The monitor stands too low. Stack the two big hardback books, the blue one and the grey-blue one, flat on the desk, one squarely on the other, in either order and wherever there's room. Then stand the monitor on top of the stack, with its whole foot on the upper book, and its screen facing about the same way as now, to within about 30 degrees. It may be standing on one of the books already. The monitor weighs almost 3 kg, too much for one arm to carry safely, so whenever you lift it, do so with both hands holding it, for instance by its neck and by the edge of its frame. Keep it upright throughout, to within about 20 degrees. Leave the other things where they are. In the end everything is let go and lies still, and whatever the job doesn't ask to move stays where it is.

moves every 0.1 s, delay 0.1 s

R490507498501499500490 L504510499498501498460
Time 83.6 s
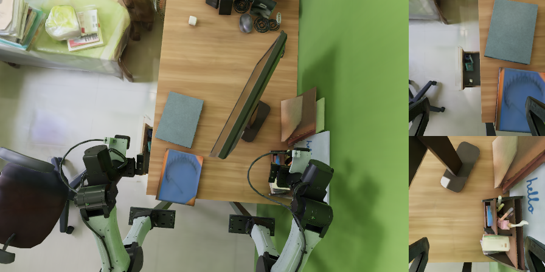C583 R570703252505588547600499492098 L432702263502589546600502490098

R480514497502498499490 L507519497496502496460
R462526493505496498495 L514536494493505492473
R451530492508496497500 L520544493493507489493
R445534492511497497500 L525550492492508486500
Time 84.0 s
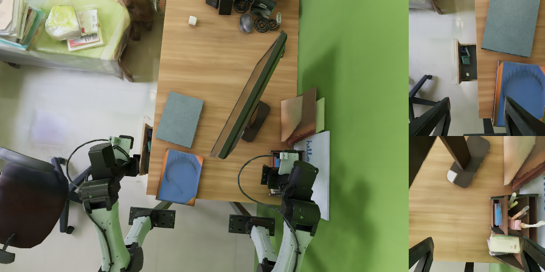C583 R560711249502589546600499498089 L434712261506592538599498489054

R445534496513500497500 L527551494493509485500
R446535500514502498500 L529552496493509483500
R446535502515503498500 L530552497494510483500
R447534503515505500500 L531552498494510482500
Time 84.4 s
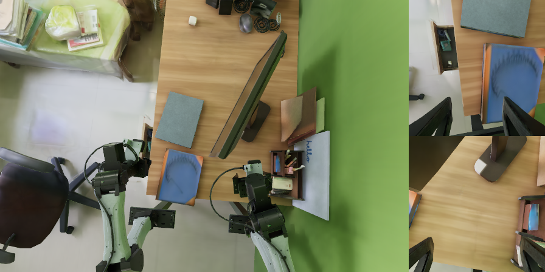C583 R538726244499586551599494512089 L440732257521595523597483485052

R446533504516506501500 L531554498493510482500
R445533504513509507500 L530550499493510483500
R442534504509511512500 L528544500494509484500
R440534502505513519500 L525533502497508486500
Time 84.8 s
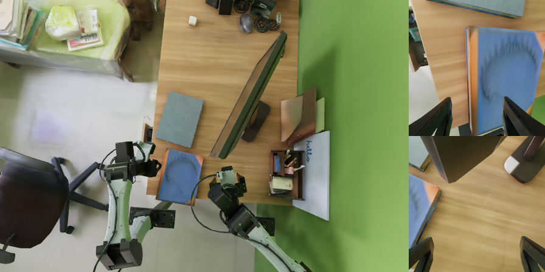C583 R518742240497582557598492517089 L447752253536593508592466482052

R437535501502514524500 L522527501498507488500
R441532499500513525500 L518517501499506490500
R445528499499512525500 L515511500499505492500
R452521499499510522500 L512504500500503493500
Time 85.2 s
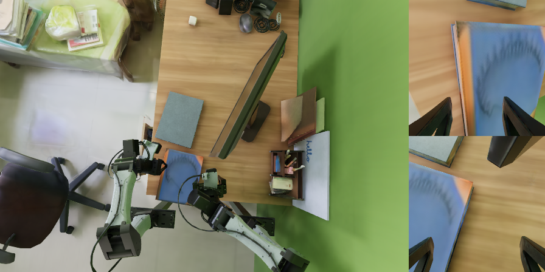C583 R500755239489582557599507509089 L451761254543590503588458479052

R458518499499508520500 L510501499500502495500
R468512499499506515500 L509499497499502495500
R477509499499504512500 L508498497499502496500
R487503500500503508500 L508498496498502496500
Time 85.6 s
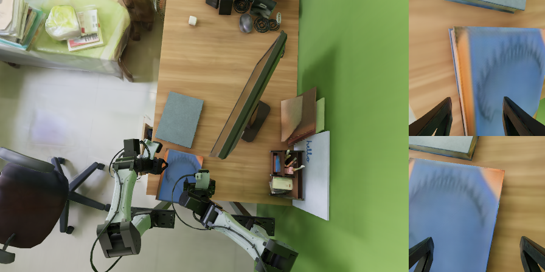C583 R489762238480580556597523502089 L452762255545589503588457477052

R493502500500502504500 L508498496498502496500
R497502499 L507499496498502496500
R499503499 L505499496498501497500
R500502499 L503499497
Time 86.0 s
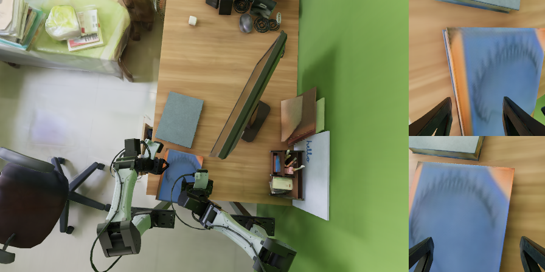C583 R486762238476579557596529500089 L453762254547588502586455476052

R500502499 L501499497
R500502499
hold
hold
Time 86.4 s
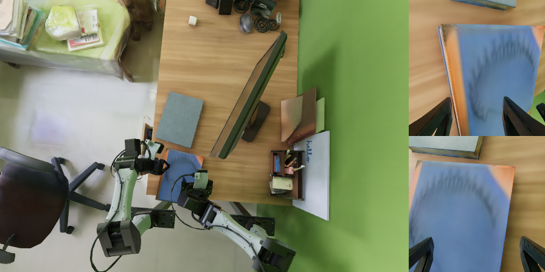C583 R486763238477579557596529500089 L454762253548588501585453477052

hold
hold
R499511499 L498510500
R497521497 L498521498
R496526497 L498527498
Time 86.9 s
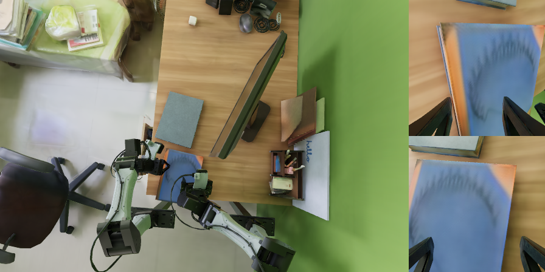C583 R486764238477579556596528500089 L454763253548588500585453477052

R496523499 L499527500
R494515504502502502500 L500521505504500501500
R493511505503502503500 L501517507505500501500
R490504506503501503500 L505511505504500500500
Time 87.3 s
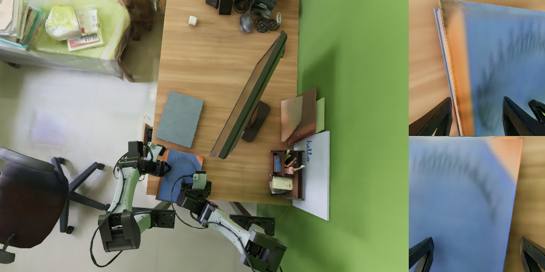C583 R485773236478581555596527500089 L454771251549587498585452477052

R488499505503501504500 L508506503
R484492506503500506500 L510501499500499497500
R481487507504499508500 L511499496498499496500
R480483507504499509500 L512498494497499494500
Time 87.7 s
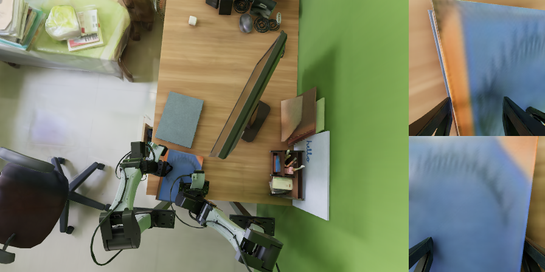C583 R482774237475579556595530500089 L455773251548588499585453476052

R480483507504499509500 L512498494497500494500
R476481508504499511500 L514497492497500493500
R473478508505498512500 L515497491496500492500
R471477509505498513500 L516496489496500492500
R469475509505498514500 L518496488495500491500
R466473510506498515500 L519495487495500490500
R464471510506497516500 L520495486494501490500
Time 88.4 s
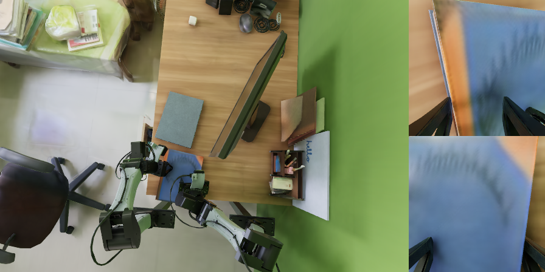C583 R482774237475579556595530500089 L455773251548588499585453477052

R462470510506497517500 L521495485494501489500
R463470510506497517500 L521495485494501489500
R463470510506497517500 L521495485494501489500
R463470510506497517500 L521495485494501489500
R463470510506497517500 L521495485494501489500
R463470510506497517500 L521495485494501489500
R463470510506497517500 L521495485494501489500
R463470510506497517500 L521495485494501489500
R463470510506497517500 L521495485494501489500
R462465512507497518500 L521490486494501489500
R461459513508497518500 L522485487495501488500
R461453513508498519500 L522479488495501488500
R460447514509498519500 L523473489496501488500
R461441514509498519500 L523465489496501488500
R461436514509497519500 L522460489496501487500
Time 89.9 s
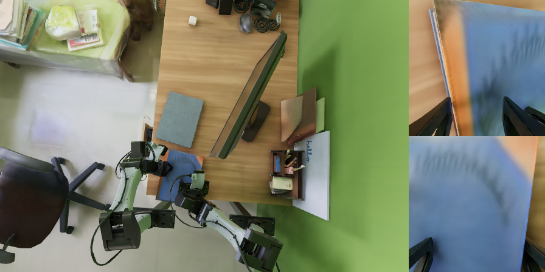C583 R482773237476579556596529499089 L456771251548588499585453476052

R460439514509497520500 L522465488496500488500
R460438514510497520500 L521466488496500488500
R460436514510497521500 L521465488496500488500
R460439514510497521500 L521468489496500488500
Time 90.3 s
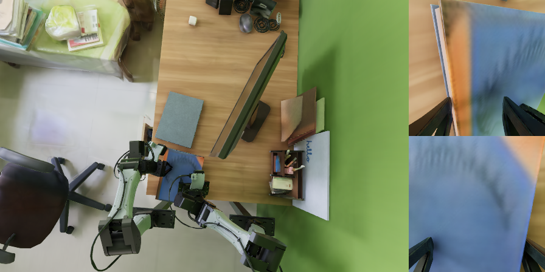C583 R483769237477580556596528499089 L456765251549587499585453476052

R460442515510497521500 L521474490496500488500
R460446515510497521500 L521480489496500488500
R460448515510497521500 L520482489496500488500
R460449515510497521500 L520482489496500488500
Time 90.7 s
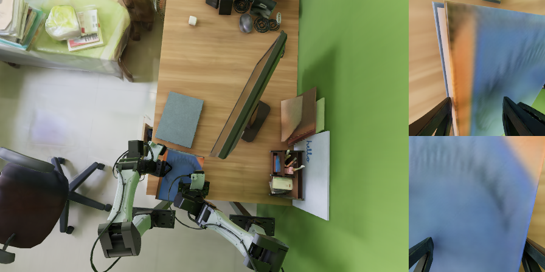C583 R483767237477580556596529499089 L456763251549587499585452476053

R460449515510497521500 L520482490496500488500
R459449515510497521500 L520482490496500488500
R460449515510497521500 L520482490496500488500
R455448526510498521500 L516482501496501488500
R455448526510498521500 L516482501496501488500
R455449525510497521500 L517484500496501488500
R451451531511497520500 L513486505496501488500
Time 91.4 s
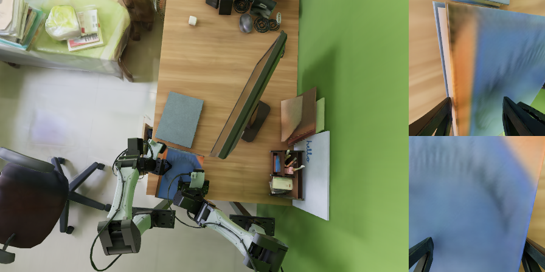C583 R482766239477579556596529497089 L456761253549587498584452475053

R452453528510496520500 L514487502496500488500
R452452526510496520500 L514486501497500488500
R450452531511496521500 L513485507497501489500
R451452529511496521500 L514485505497501489500
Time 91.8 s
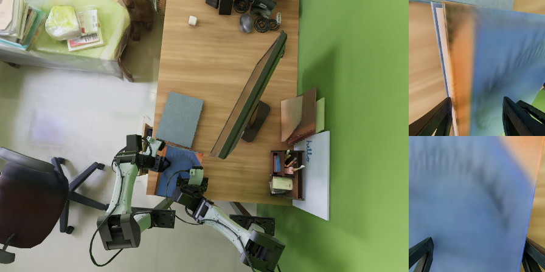C583 R481766242479580556596528496089 L455762256549587497584452476053

R452452527511495521500 L514486503497501489500
R449451533511495521500 L512486507497501489500
R450451530511495521500 L512486504497500489500
R451451528512495521500 L513486503497500489500
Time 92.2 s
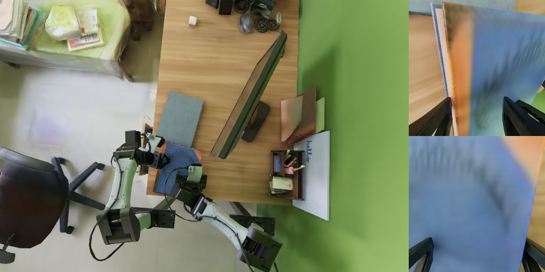C583 R480766245479580556596527496089 L454761259549587497584451475053

R450451535512495521500 L513487508497501489500
R451452532512495521500 L514487506497501489500
R451451530512495521500 L514487504497501489500
R450451536512495521500 L513486509497501489500
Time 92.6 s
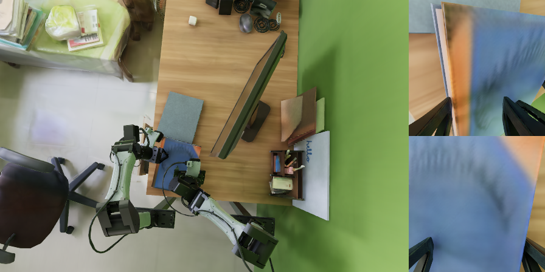C583 R479766250480580557596527495089 L452762265550587497583451474053

R451451533512495521500 L514486507496501490500
R452451531512495521500 L515486504496500490500
R452451536512495520500 L514486508496501490500
R453452533512494520500 L515487504495501490500
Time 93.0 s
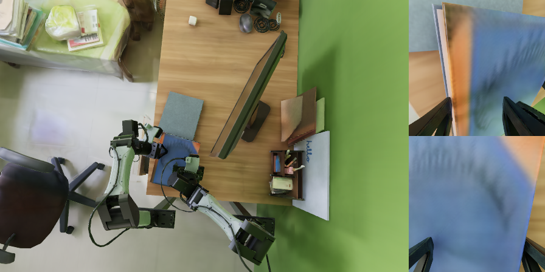C583 R477766254481579558596528494089 L451761270550587497583451473053

R453451531512494520500 L515487502495501490500
R452451536512494520500 L514488507495501490500
R453451533512494520500 L515487503494501490500
R454451531512494520500 L515488501495500490500
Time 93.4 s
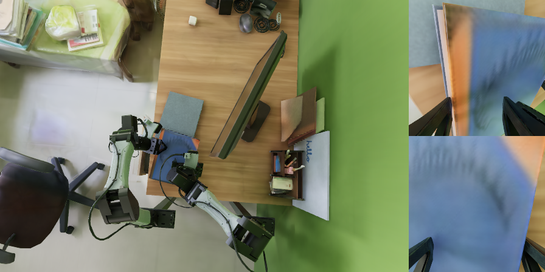C583 R476766258481579558596528493089 L451761274550587497583451472053

R456451524512494519500 L517488492494500490500
R455452535513494519500 L517487504494501490500
R455451535513494519500 L517487504494501490500
R456451532513494519500 L518487501495501490500
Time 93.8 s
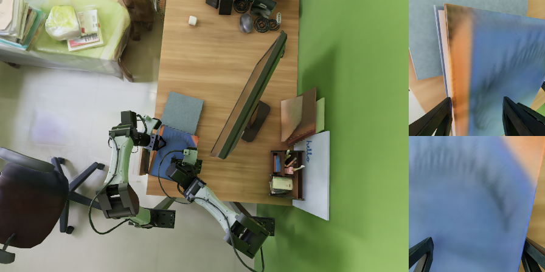C583 R475766263482579558596528492089 L450761280550587497583451471053

R457451538513494519500 L518487505494502490500
R457452535513494519500 L519487502494501490500
R458452533513494519500 L519487499494501490500
R460452525513494518500 L520488490494501490500
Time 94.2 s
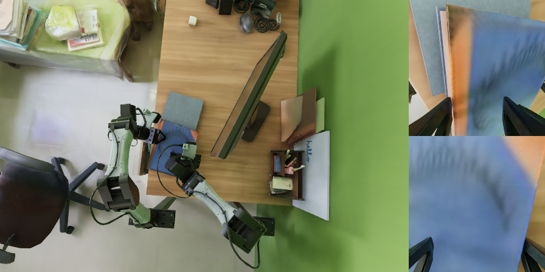C583 R474766268481579558595529491089 L449761285550587497582452470053

R459452536513494518500 L521487502494502490500
R459452535513494518500 L521487502494502490500
R459451546513495517500 L522487514494502491500
R462453548513495517500 L524488515493503491500
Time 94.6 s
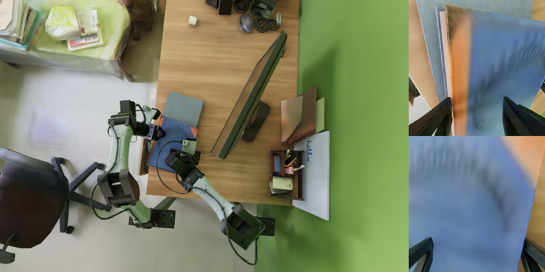C583 R474766272481579558595529491089 L449761289550587497582452470053

R462453542513494516500 L525488509493503491500
R464455542513494516500 L526490508493503491500
R466461537512494515500 L526493502492503491500
R466464539512494515500 L526497505492503491500
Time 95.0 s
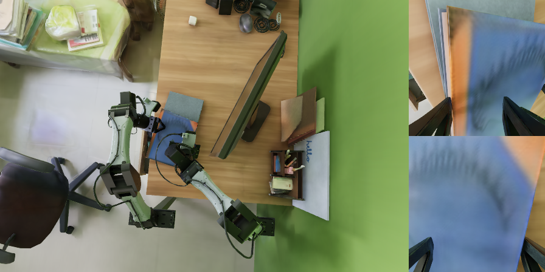C583 R473765280482579559595530489089 L449761298550587497582452469053

R467471532511494514500 L526504498493503492500
R468475524510493513500 L525508491492503492500
R471479518509494512500 L521508489493502494500
R476486516507494510500 L517512490494502495500
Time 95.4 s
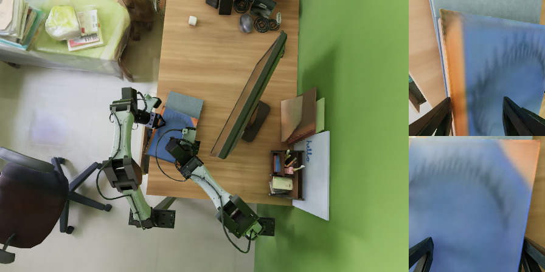C583 R473767284483579559595529489089 L449763302550586496582451469053

R482490514506496508500 L512513494496502497500
R488494513505496506500 L508514496497502498500
R491497511504497504500 L505514498497501499500
R494499510503498503500 L503514499498501500500
R496501508502498502500 L501513500
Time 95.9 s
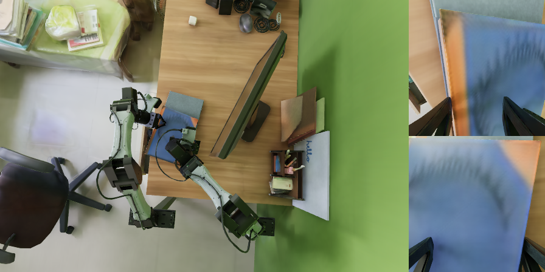C583 R473767284483579559595529489089 L449764302550587496582452468052

R496501507501498503500 L501510500
R497501505501498502500 L499508501499500501500
R500502504 L496506503
R502502503500498501500 L494504504501500502500
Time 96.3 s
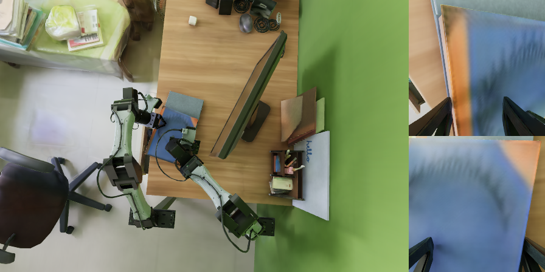C583 R473767284483579559595529489089 L449766302550587495581451468052

R505503502500499500500 L492503505
R507501502 L490502506
R507501503 L491502505
R506500503 L493503503
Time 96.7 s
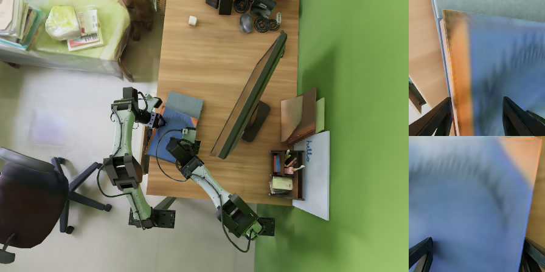C583 R474768284482578559595530490089 L449766303550587495581452467052

R506500502 L493503501
R506500502 L493503501
R506500502 L493503501
R506500501 L493503501
R505500500 L493503501
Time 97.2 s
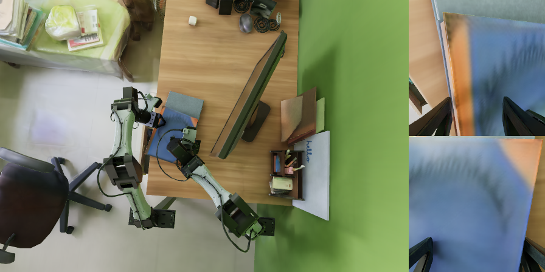C583 R474768284481578559595530490089 L449766303550587495581452467052

R505500500 L494502501
R504500499 L496501501
R504500499
R503500499
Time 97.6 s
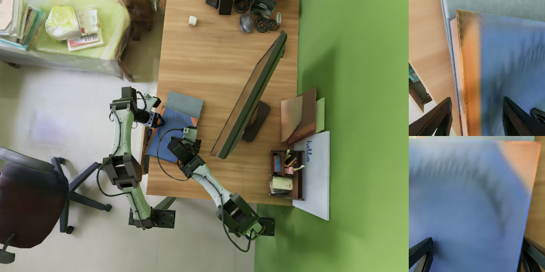C583 R474768285481578559595530491089 L447767303548587495582453468052

R502500499
R502500499
hold
hold
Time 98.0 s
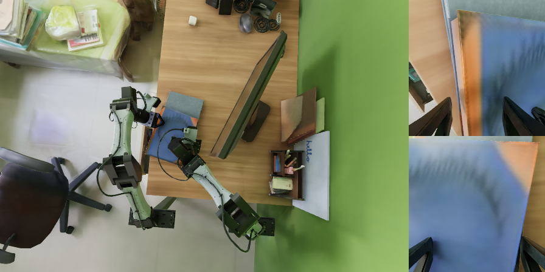C583 R475768285481578559595530491089 L447767304548588495582453468052

hold
hold
hold
R500494498 L500493500
R501487496500499499500 L500486499
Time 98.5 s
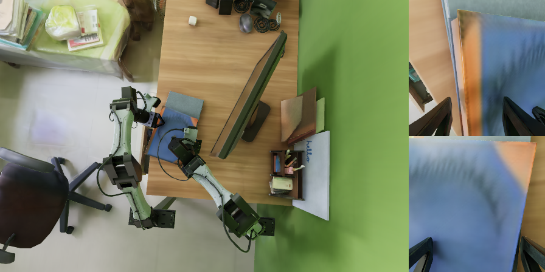C583 R475768285482579559595529491089 L447767304548588495582453468052

R501479483504497498509 L501478491503499502538
R498471472509495498509 L502474483505498504538
R496470454516492497505 L504475463511496509520
R488470441522488497500 L505472455519494513500
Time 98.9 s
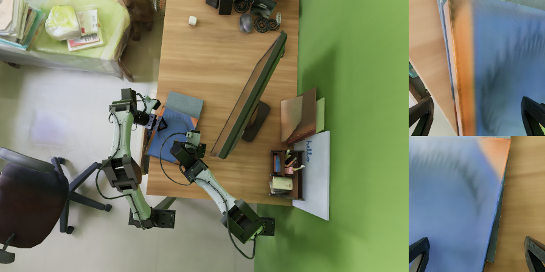C583 R480765277486579559597523492097 L447765298547588494583454469090

R489471436524486497500 L507477449525493517500
R492470440525487498500 L509483455530493519500
R509459457519489500500 L508491456530492519500
R525450469513490501500 L505495457530491518500
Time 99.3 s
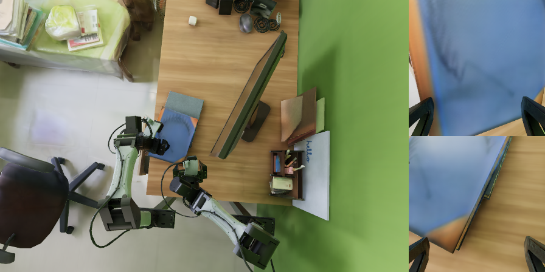C583 R481761252482571568598512513097 L450760274533594509590472466090

R541443479504491500500 L500500462528490516500
R551446481498490497500 L497504464525490513500
R557455477492488493500 L494514477519491509500
R559465471487486490500 L494522487514493505500
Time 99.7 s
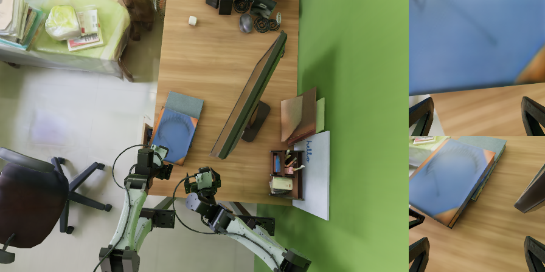C583 R496742245477565573597512521097 L451763254518594529594493465090

R555470473487483490500 L496526503510494503500
R551468477488481492500 L499525512509496501500
R540479490492480495500 L502516518510497500500
R528487501495478498500 L502511518510497499500
